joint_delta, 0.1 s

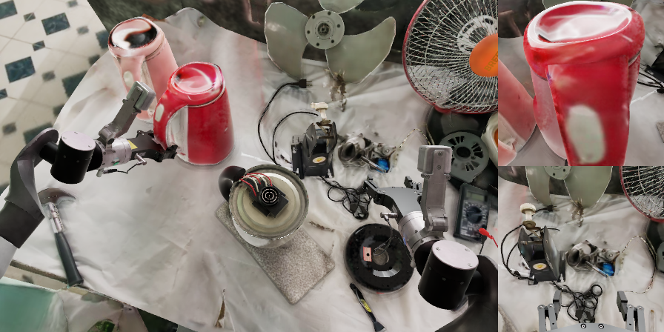R joints -7 18 -1 -125 26 61 -8, 463 -225 211, 80 13 -59, 15 -99 -2, 71. L joints -16 53 29 -90 -42 38 -18, 511 276 117, 59 -37 -72, -53 -85 0, 37. Camera 129 1 901, 42 8 -91, 18 -98 0

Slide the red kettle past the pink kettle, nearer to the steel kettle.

L484483504508502508506463
